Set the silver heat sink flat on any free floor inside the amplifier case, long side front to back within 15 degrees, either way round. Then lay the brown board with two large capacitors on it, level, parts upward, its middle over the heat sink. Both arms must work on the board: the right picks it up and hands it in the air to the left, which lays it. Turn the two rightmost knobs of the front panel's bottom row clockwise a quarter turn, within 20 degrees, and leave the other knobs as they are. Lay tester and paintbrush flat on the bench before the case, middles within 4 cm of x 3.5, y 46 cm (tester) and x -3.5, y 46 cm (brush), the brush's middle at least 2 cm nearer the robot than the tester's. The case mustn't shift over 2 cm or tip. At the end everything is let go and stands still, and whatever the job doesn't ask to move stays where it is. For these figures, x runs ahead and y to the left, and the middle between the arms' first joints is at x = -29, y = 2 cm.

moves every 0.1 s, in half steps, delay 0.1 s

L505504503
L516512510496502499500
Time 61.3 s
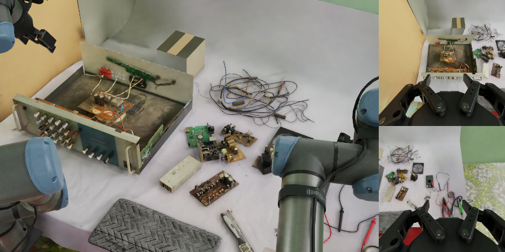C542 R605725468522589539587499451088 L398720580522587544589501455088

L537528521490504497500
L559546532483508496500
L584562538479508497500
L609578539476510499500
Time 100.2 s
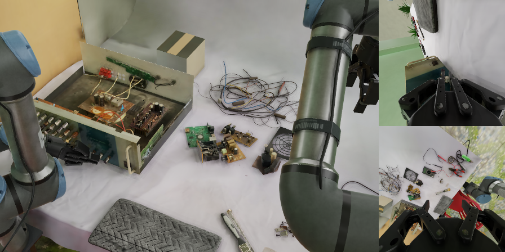C542 R595697491482598499503500400087 L431812557591542504458588523014

hold
L500500502505498507490
L500500502508498515490
L500500502514500524490
L498498502514500526490
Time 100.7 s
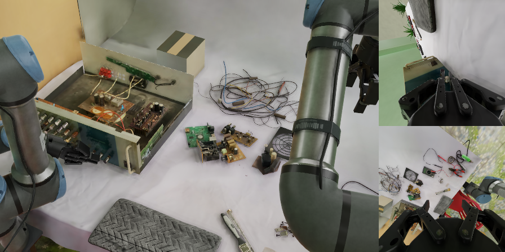C542 R595697491482598499503500400087 L431812557589546506454586524014

L498498502516500528490
L500498502516498528490
L500500502516500528490
L500498500514500526490
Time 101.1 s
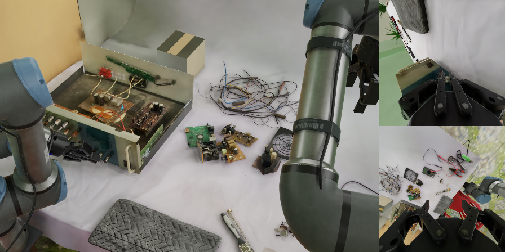C542 R595697491482598499503500400087 L431812558578561512439572533014

L500498500514500524490
L500498500514500526490
L500500502516500526490
L500500502514500526490
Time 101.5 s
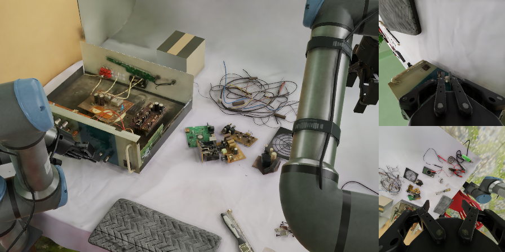C542 R595697491482598499503500400087 L431812558567572518428558538014

L500500502514500524490
L500500502514500526490
L500500502516500526490
L500498502516500526490
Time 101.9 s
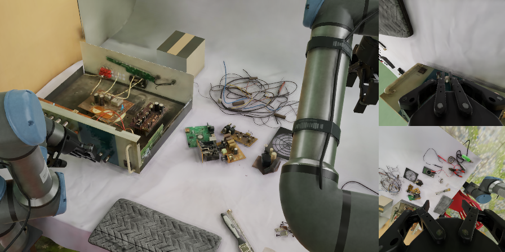C542 R595697491482598499503500400087 L430812558554580524420541543014

L500498502516500524490
L500498502514500526490
L500500502514500526490
L500498502514500526490
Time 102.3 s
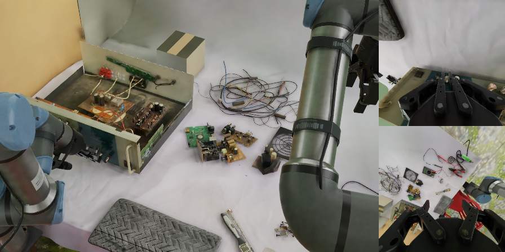C542 R595697491482598499503500400087 L430812558540586532414523546014

L500498502516500526490
L500498502516500526490
L500498502516500526490
L499498504514500526490
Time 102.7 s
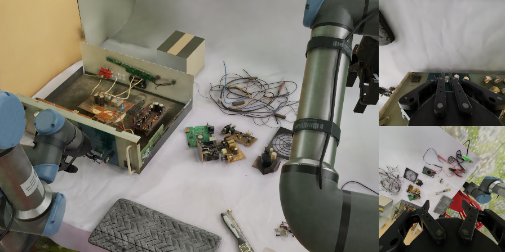C542 R595697491482598499503500400087 L430812558527588539412507547014

L501498504514500526490
L501498504516500526490
L501496504516500526490
L501496504516500526490
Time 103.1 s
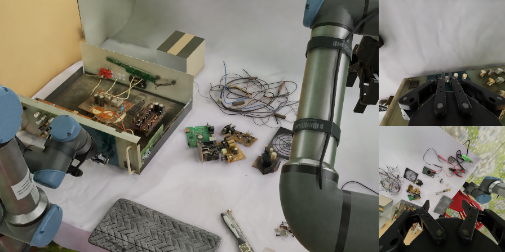C542 R595697491482598499503500400087 L430813558511588547413486547014

L501496504516500526490
L498496502516500526490
L498494502516500526490
L501496504516500526490
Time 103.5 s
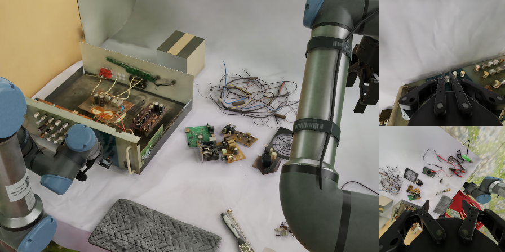C542 R595697491482598499503500400087 L429812558496583555417467545014

L501498504514500524490
L501496504513500522490
L498494502511500517490
L498496502510500513490
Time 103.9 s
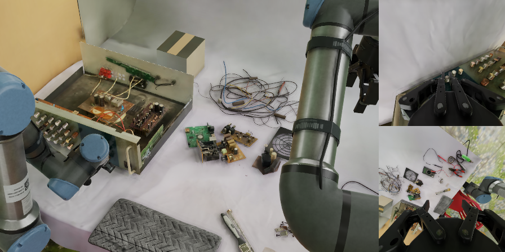C542 R595697491482598499503500400087 L429812558486578561423453542014

L498498502505498505490
L501500504502498500490
hold
L501496504
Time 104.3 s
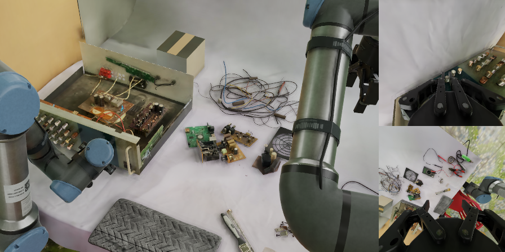C542 R595697491482598499503500400087 L429813558481575563425447540014

L498496500500500500514
L498496500500500500507
L498496500500500500507
hold
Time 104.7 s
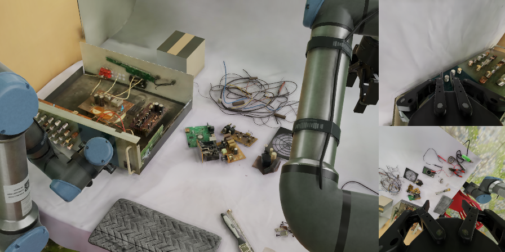C542 R595697491482598499503500400087 L429812558482576563425448541021

L499476466
L498452434
L498456442
L497480476
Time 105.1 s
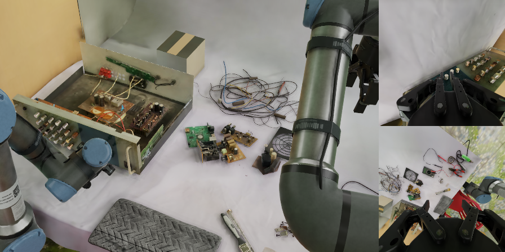C542 R595697491482598499503500400087 L429808553482576562425448541020

hold
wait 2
L500504498492500487505
L502508498484498474505
L504508497476498463500
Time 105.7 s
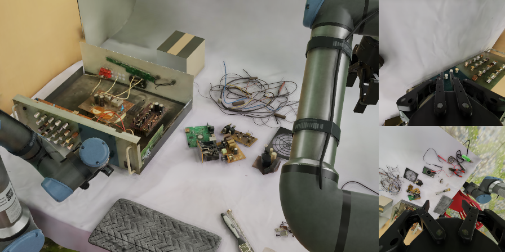C542 R595697491482598499503500400087 L429806550485578560422453542023

L504508497476498463500
L504508497476500463500
L504508497477498465500
L504508497477500465500
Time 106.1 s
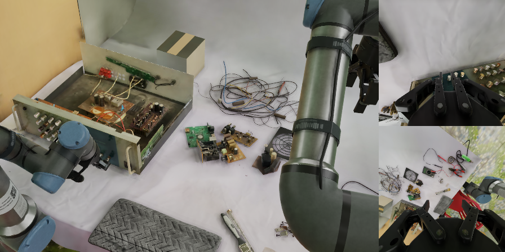C542 R595697491482598499503500400087 L430808549504588548414479546025

L504506497477500465500
L504508497478500463500
L506506497478500463500
L504508497478500463500
